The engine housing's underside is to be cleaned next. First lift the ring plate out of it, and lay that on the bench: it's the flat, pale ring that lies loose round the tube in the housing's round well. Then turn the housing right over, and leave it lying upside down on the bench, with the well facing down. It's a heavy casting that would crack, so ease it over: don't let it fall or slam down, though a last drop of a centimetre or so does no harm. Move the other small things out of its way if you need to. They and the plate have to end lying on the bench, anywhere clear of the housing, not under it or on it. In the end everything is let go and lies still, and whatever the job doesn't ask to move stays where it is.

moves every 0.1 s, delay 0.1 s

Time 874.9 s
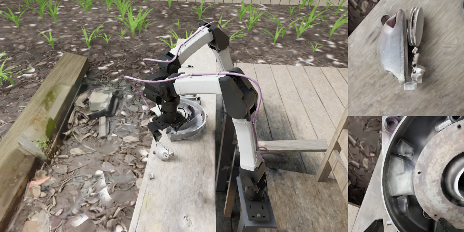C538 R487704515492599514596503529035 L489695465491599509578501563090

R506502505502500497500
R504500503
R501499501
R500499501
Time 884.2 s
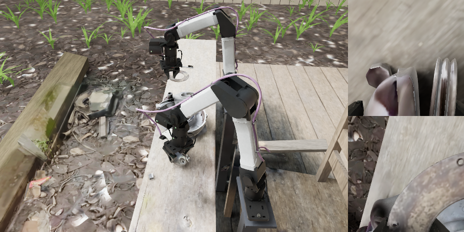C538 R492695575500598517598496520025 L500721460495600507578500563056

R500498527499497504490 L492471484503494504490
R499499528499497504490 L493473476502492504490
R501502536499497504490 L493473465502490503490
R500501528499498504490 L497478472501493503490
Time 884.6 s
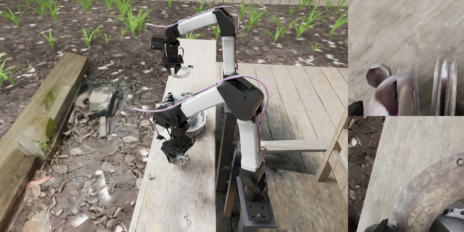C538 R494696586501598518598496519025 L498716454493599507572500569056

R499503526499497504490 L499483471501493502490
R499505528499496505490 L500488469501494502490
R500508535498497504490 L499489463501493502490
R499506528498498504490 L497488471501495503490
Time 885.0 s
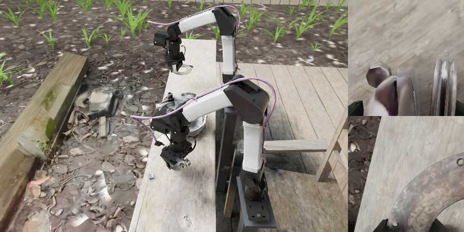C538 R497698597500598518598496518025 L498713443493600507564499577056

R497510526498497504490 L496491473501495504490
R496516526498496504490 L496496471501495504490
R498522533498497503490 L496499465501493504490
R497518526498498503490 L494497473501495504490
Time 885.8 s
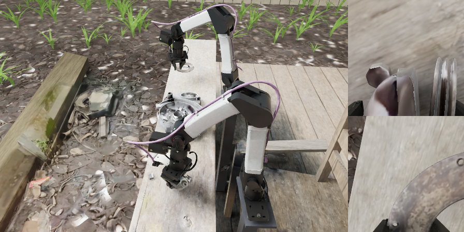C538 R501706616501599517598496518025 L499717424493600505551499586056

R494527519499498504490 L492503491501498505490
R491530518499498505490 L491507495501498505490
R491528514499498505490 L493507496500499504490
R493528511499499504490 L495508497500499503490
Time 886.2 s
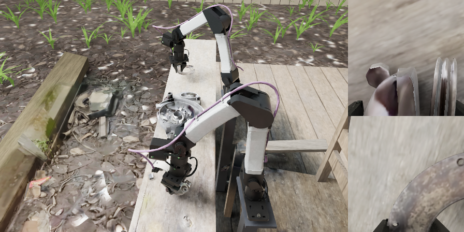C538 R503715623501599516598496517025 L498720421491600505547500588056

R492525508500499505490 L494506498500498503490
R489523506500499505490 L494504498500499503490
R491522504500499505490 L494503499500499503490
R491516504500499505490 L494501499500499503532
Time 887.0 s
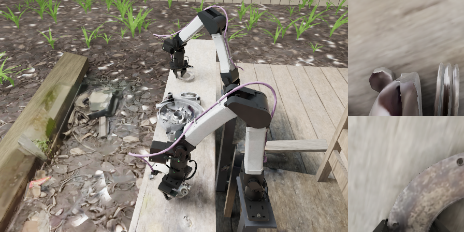C538 R503724626500599517598497518032 L497722421489599505546500589087

R493487500498500503500 L497446499
R493472498499500503500 L498449498506496501500
R492458498499500504500 L503460497512492499500
R492462498500500505500 L509479497511493496500
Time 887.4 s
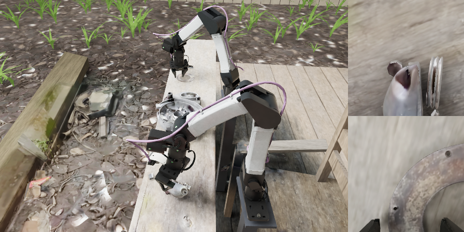C538 R503722626502599516598496518040 L494709420485599507544500590087

R490460490501500505488 L510484500512494495500
R491462479501500504488 L506482502513494498500
R491462474500500504493 L502479502515493500500
R487462469502500504500 L501478499515492501500
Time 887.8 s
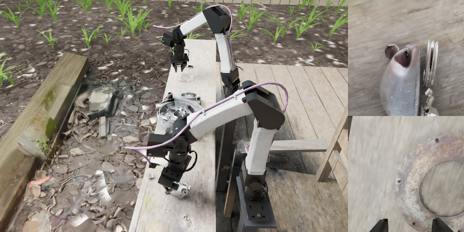C538 R502712623500599517598497519029 L497706418490598517536488593087

R487464467503501504500 L500477500515493501500
R487467463503502504500 L500477500515493501500
R490475473502503504500 L500480502512496502500
R491478473502504504500 L501481501512496502500
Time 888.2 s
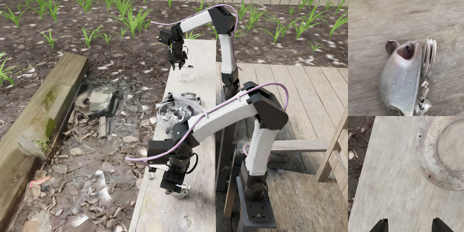C538 R499702610498598519597498522029 L497702416489595529525475593087

R489480470503504503500 L501481500513496502500
R487478464504504503500 L501480496514494502500
R488480471503503504500 L500482498511496502500
R488480472503504505500 L501482499512497502500
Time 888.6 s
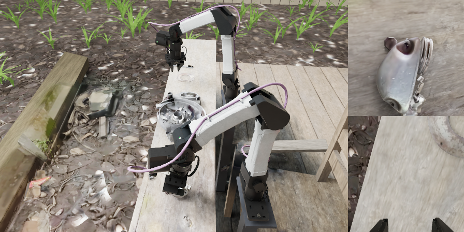C538 R497700601499598520597496522029 L497700414487592537518466592087

R488481470503505505500 L501482499513497502500
R486481463504504505500 L501482496515495502500
R487483470503503505500 L501485499512497502500
R489484471503504505500 L501487500512498501500
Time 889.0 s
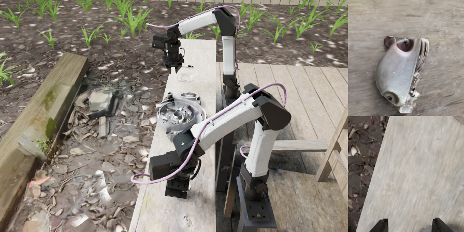C538 R494697590499597523597496523029 L498697411484588545512457589087

R489485469503505505500 L501487499513497501500
R487485462503504505500 L501487495515495501500
R488488469502503504500 L501489497512497501500
R490491470502505503500 L502489500512498501500
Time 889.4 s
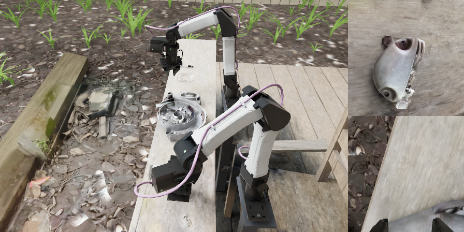C538 R490694577495597525597499524029 L498695408480582553505447584087

R490495469502505502500 L501489500512498502500
R489498462503505501500 L501488499512497502500
R490499468502503501500 L500490499510498502500
R491500469502504501500 L500490501508499502500
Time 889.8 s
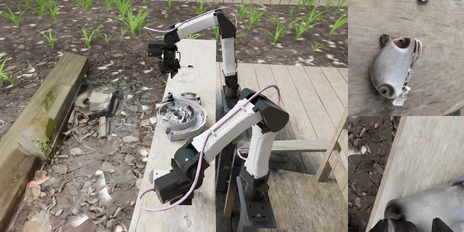C538 R488693568494596527597499523029 L499694406479578558502441581087

R491500468503505501500 L500490502508500502500
R489500461503504501500 L500490501508499501500
R492501468502503501500 L500491502507500501500
R493502470502504501500 L500492503505501501500
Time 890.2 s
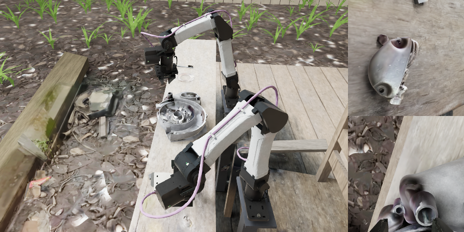C538 R485693556494596529597500523029 L499694405477576561500437578087

R494503468503504501500 L500492504504501502500
R490504461503504501500 L499492503504501502500
R493504468503503501500 L499493503503501502500
R495506469503503500500 L499494503503501501500
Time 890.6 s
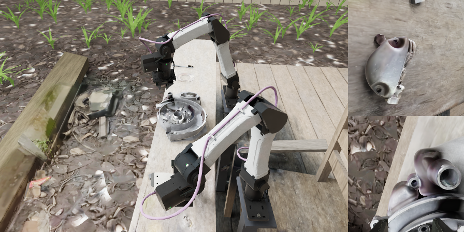C538 R482694545493595531597500522029 L499693406477574563501436576087

R496507469503504500500 L500496502
R493509465503503500500 L501498501
R496508469503503500500
R499509475503503500500
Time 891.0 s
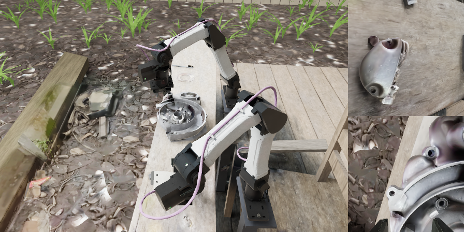C538 R480697535492594532598501522029 L499692406477573565502434575087

R500508481503503500500
R499508483503503500500
R499508483503502500500
R500507486502502499500
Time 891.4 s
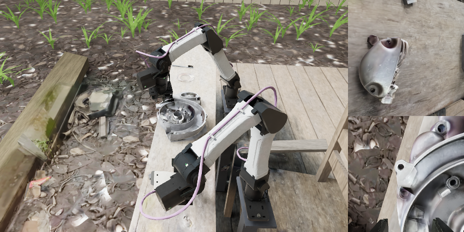C538 R479700527492594534598501521029 L499692406477573565502434575087

R501505491
R501504493
R502505492
R502507490502501499500
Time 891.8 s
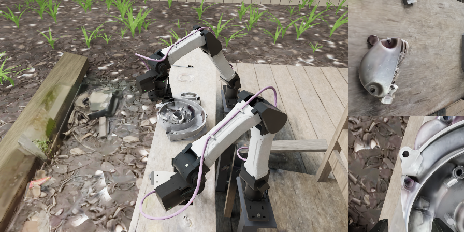C538 R478700525492594534598501520029 L499692406477573565502434575087

R502508489
R502507491
R501505494
R502503497
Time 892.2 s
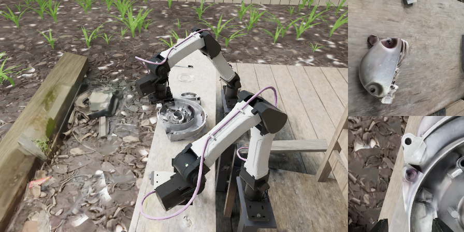C538 R478702523492593535598501520029 L499692406477573565502434575087

R502502498
R502502498
R502502498
R502502498
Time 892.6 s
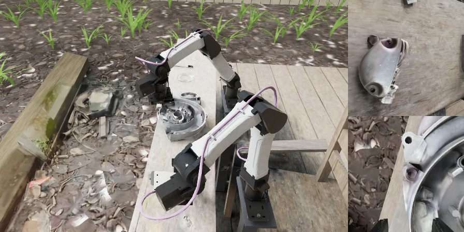C538 R478702522492593535598501519029 L499692406477573565502434575087

R502502499
R501502499
hold
hold
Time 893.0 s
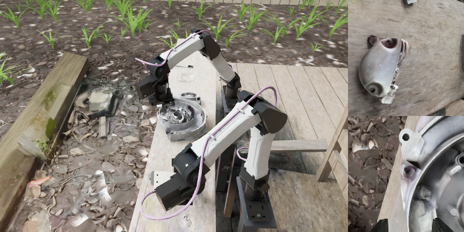C538 R479703522493593536598500519029 L499692406477573565502434575087

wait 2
R500508501
R500517502500502500500
R500526504500503500500
R500530506500504500500
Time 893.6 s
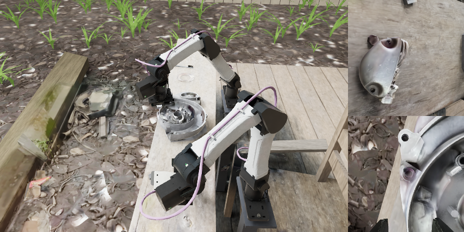C538 R479704522494593537598499518029 L499692406477573565502434575087

R498525505500503501500
R496521504499503502500
R495518504498503502500
R496518505499503502500
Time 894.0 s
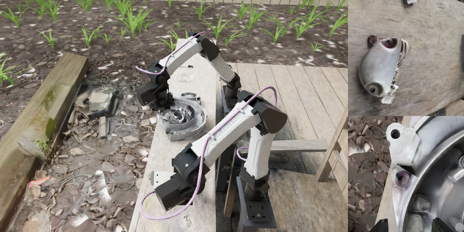C538 R480711523495593538599498517029 L499692406477573565502434575087

R497517507499503501500
R497516506499503501500
R497514506499503501500
R497514506
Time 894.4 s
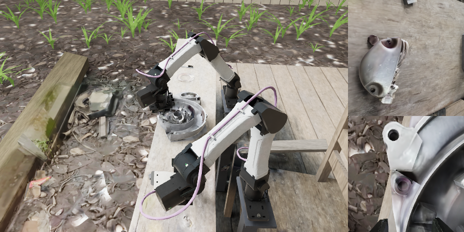C538 R479714524495593537599499515029 L499692406477573565502434575087

R498515507
R498513506
R498510505
R498508504
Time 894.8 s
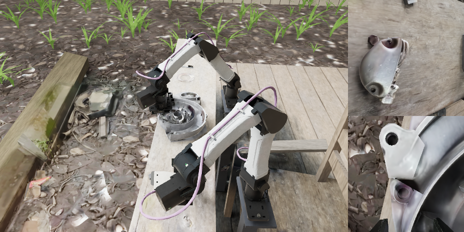C538 R479716525495593537599499514029 L499692406477573565502434575087

R499506504
R499506505
R500505504
R499503502
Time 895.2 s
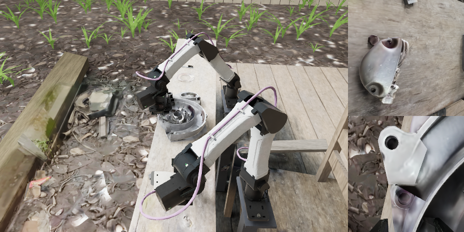C538 R479718525495593537599500513029 L499692406477573565502434575087

hold
hold
R500501500500500500471
R500501500500501500471
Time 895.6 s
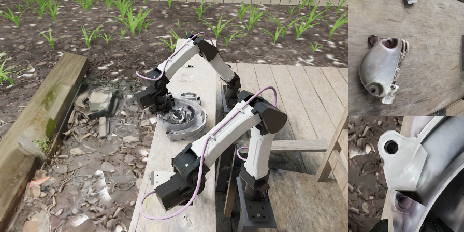C538 R479718526496593537599499513021 L499692406477573565502434575087

R498501499499501501488
R497502499499498501488
R497501499499497500488
R497499495499496500490
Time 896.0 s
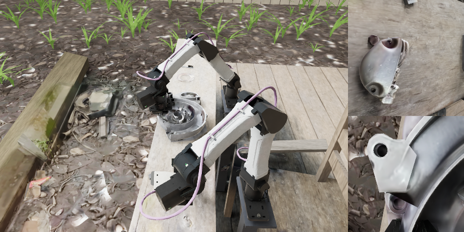C538 R480718526497593538600500510012 L499692406477573565502434575087

R497497491499495500490
R497496483499493500490
R497494475499491500490
R498494467499487500490
R500494457499482501490
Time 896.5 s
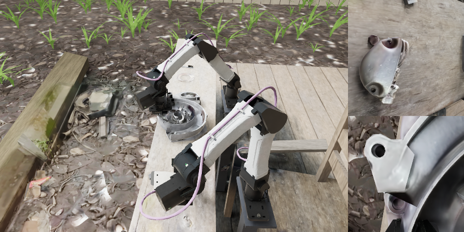C538 R480718525498592538600499509011 L499692406477573565502434575087

R502495450498477501490
R502495448497475502491
R503495446496473503491
R504494444495471503491
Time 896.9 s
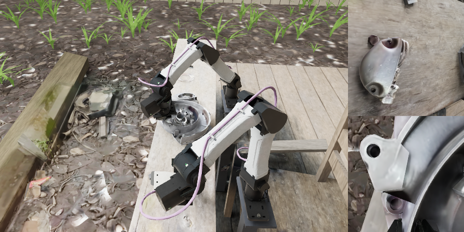C538 R484718516495591541597495524010 L499692406477573565502434575087

R507494440494469503491
R510494438493468502491
R513494436492467502491
R516494435491467502491
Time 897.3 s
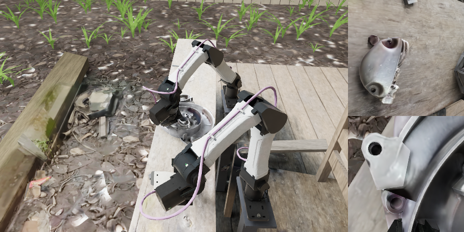C538 R489718505485590540587493549009 L499692406477573565502434575087

R520494434491467502491
R523494433490467501491
R517493442489474501491
R521493440488474499491
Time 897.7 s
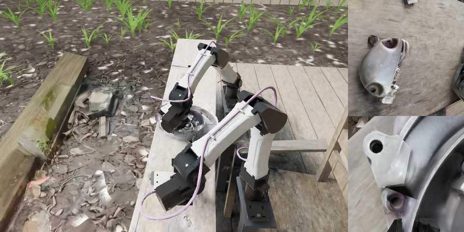C538 R494718496476589539574491566010 L499692406477573565502434575087

R524493437487473499491
R521493442487477498491
R527493437486474498491
R530493433486473497491
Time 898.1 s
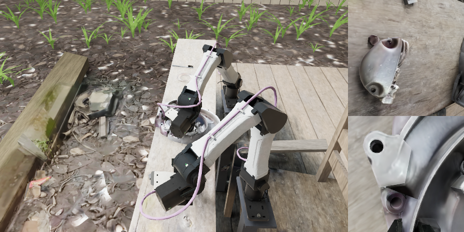C538 R499718489470589536562490578009 L499692406477573565502434575087

R526493439486477498491
R530493435486475497491
R533493432486474496491
R533492429486473496491
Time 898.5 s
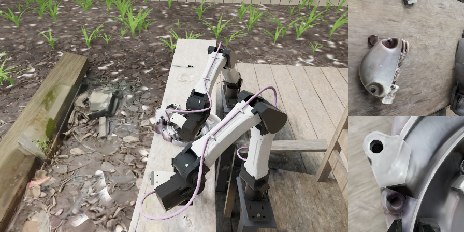C538 R506718481465589529546489588009 L499692406477573565502434575087

R533492429486473495491
R527492435486477496491
R523493439487480496491
R519494443487483496491
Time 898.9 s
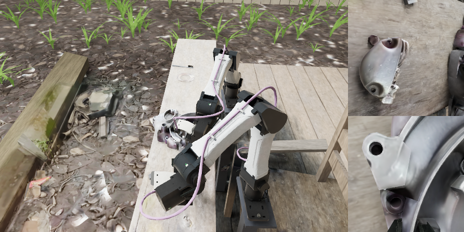C538 R512718473463590523532489594009 L499692406477573565502434575087

R516494444487484497492
R516495447487485497491
R515495448487485497491
R515496448486486497491
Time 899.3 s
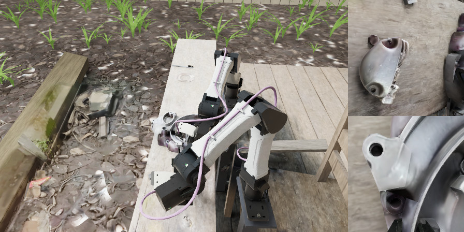C538 R513718469463590522526488596009 L499692406477573565502434575087

R515496448486486497491
R515496447486486497491
R515497446486486497491
R514497445486486498491
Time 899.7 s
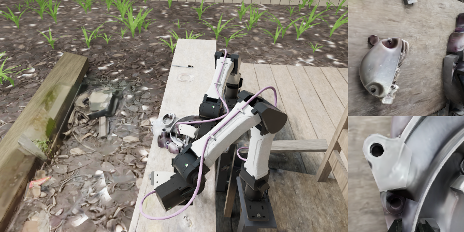C538 R513718468463590521524487596009 L499692406477573565502434575087

R514497448485487498491
R514497451485488498491
R513497454485489498491
R513497454485490498491
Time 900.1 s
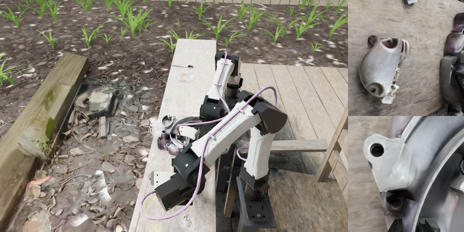C538 R514718466462590521521487597009 L499692406477573565502434575087

R513497454485490498491
R513497454485490498491
R513497454486490498491
R513497454485490498491
R513497454485490498491
R513497455485490498491
R512497456486490498491
R511497458486491498491
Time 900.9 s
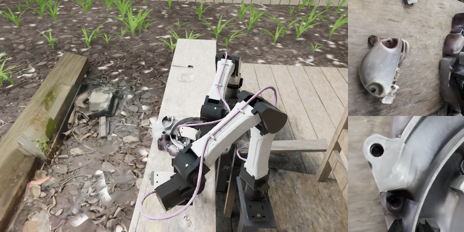C538 R514718464462590520519487597009 L499692406477573565502434575087

R510497460486492498491
R509497462486493498491
R508497464487494498491
R507497466487495498491
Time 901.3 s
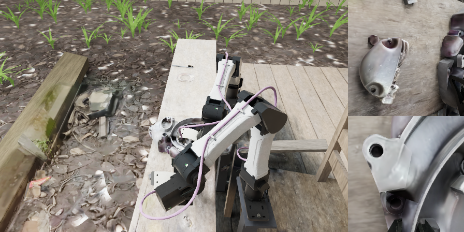C538 R515718462462591518516488598009 L499692406477573565502434575087

R506497468487496498491
R505498471488497499492
R503498475489498499492
R502498479490499499492
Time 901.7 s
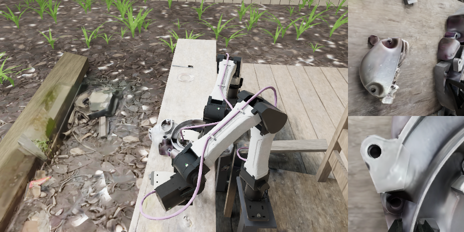C538 R517718459462592514513490599009 L499692406477573565502434575087

R501498481491500499492
R500498482491500499492
R500498483491500500492
R500498484492500500492
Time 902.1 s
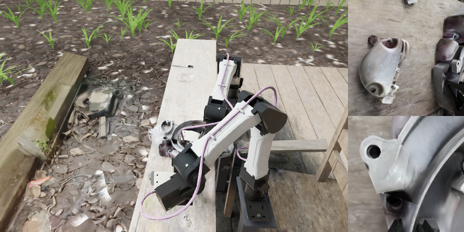C538 R517718458463592512512492599009 L499692406477573565502434575087

R500498485492500500492
R499498486492501500492
R499498486492501500492
R500498486493501500492
R499498486492501500492
R500498486492501500492
R499498485492501500492
R500498486493501500492
R500498485492501500492
R500498486492501500492
R498500492492503500492 L500500500500500500460
R496502498493505500492 L500500501500500500460
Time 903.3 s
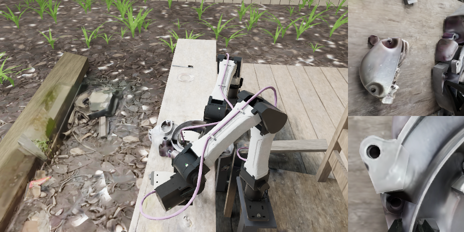C538 R517718458463592512512492599009 L499692406477573565502434575078

R498498500491504500492 L501493503500499500460
R500495502489503500492 L501485505501499500460
R504489506486502500492 L504480512501499501461
R507483509485501499492 L507475519502499501482
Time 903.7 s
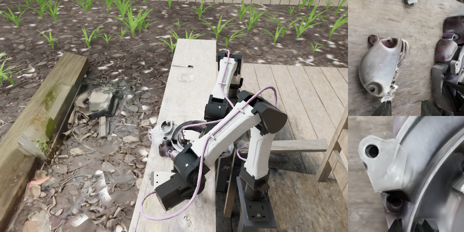C538 R517717458462592507511497599009 L499691406477573565500434575010

R510473515483499498492 L511476528503499501500
R508464520481498499491 L514481535504499500500
R505454524478499499491 L516488540506499499500
R499445527474503500491 L516492541506498499500
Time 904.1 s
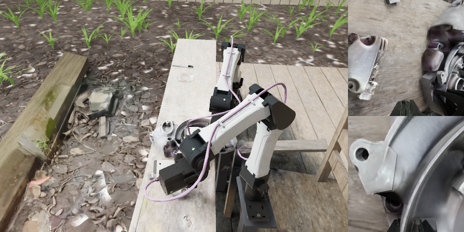C538 R525716461465593492499509600010 L502685413476573564501434575000

R494441529471506500491 L512494541506497500500
R492439532470508499491 L511494542506497501500
R488450525477510498491 L505495529505497501500
R486453528477511498491 L504496530505496501500
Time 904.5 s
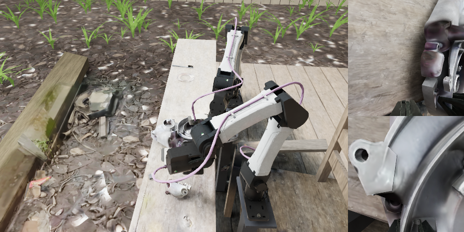C538 R529705468470590469491530595009 L507684426477571567501431573000

R486454531476511498492 L504498534505496501500
R486459529479511498492 L505499530504497502500
R484457532478511497492 L504497532504497502500
R483459534477512497492 L501498534504496502500
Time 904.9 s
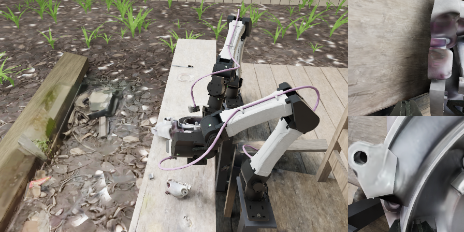C538 R530697474474584453490546588009 L510684436477569569499429571000

R484463532479512498492 L501500530504497502500
R482462535479513497492 L501500532503496502500
R481463535479513496492 L498500533503494503500
R482466534481513496492 L499500532502495504500
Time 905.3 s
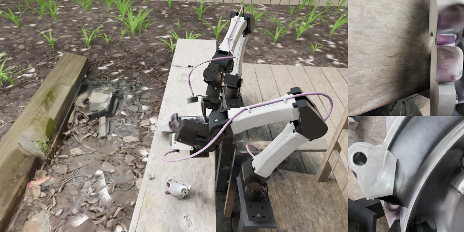C538 R530690481478575438491561578009 L513684446478567571498427568000

R481466536481513496492 L497499534503494504500
R481468537481513495492 L494498536504492504500
R481470536481513496492 L493498535504493504500
R482471536481514496492 L493496538504493505500
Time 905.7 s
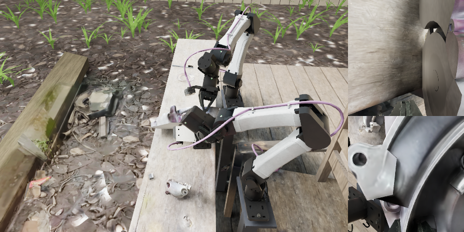C538 R528683488481565426494574567009 L517686458480566572497426567000

R482473536481514495492 L491494539505492506500
R482474535481514495492 L491496540505492506500
R482475535481513495492 L491497541505492505500
R483477533482513495492 L489496543506491505500
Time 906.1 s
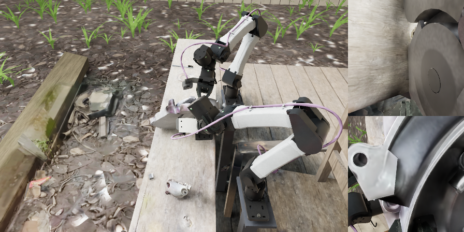C538 R526678497481553417499584554009 L519687471479565573497425566000

R484479533482512495492 L490494545507492505500
R486481532483511495492 L489490547508492506500
R488484531483510494492 L487485549509492507500
R489486529484508495492 L485480552510492508500
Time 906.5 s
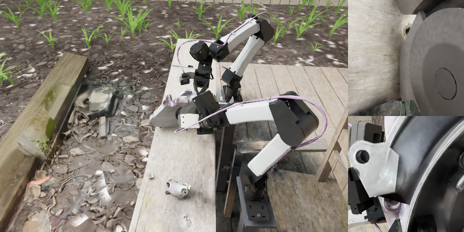C538 R522674504478540411506592540009 L521692483479566572494425566000

R492488523488507496492 L484476541510493508500
R493490521489506496492 L482472540510494508500
R494491522489506496492 L482469541508495507500
R494491524488506496492 L484469545507496507500
